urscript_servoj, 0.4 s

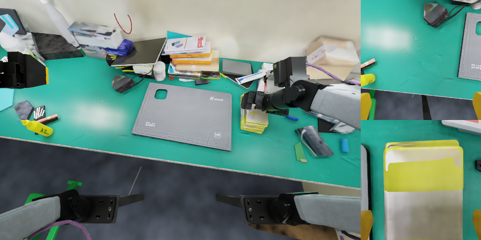R joints 4 89 55 -30 6 13, 352 -303 77, 42 -7 -91, -17 -98 0, 92. L joints 12 76 97 -82 7 11, 276 347 313, 49 -3 -87, -2 -100 2, 92. Camera 58 1 552, 43 0 -90, 1 -100 0
servoj([0.0687, 1.5614, 0.9523, -0.5301, 0.1016, 0.2190]) # right
rq_move(2) # right
servoj([0.2042, 1.3259, 1.6955, -1.4365, 0.1276, 0.1838]) # left
rq_move(4) # left

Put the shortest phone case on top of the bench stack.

servoj([0.0854, 1.4238, 1.1448, -0.8443, 0.1064, 0.2268]) # right
rq_move(0) # right
rq_move(0) # left
